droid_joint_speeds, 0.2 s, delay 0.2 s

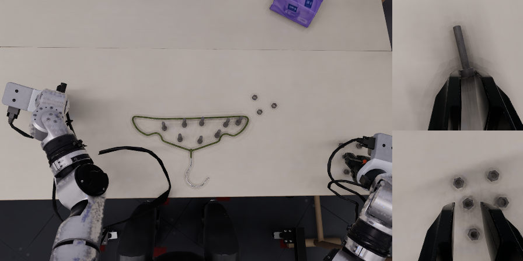R joints -26 -45 -18 15 3 70 39, 325 -364 44, 58 -3 -82, -7 -100 -1, 25. L joints -55 20 60 45 -27 33 54, 345 386 14, 24 48 -85, 97 -9 22, 14. Camera 151 24 719, 26 -1 -97, 15 -99 5

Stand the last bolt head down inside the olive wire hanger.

[0.00, 0.00, 0.00, 0.00, 0.00, 0.00, 0.00, 0.70, -0.09, -0.03, 0.04, -0.39, -0.05, 0.33, 0.26, 1.00]
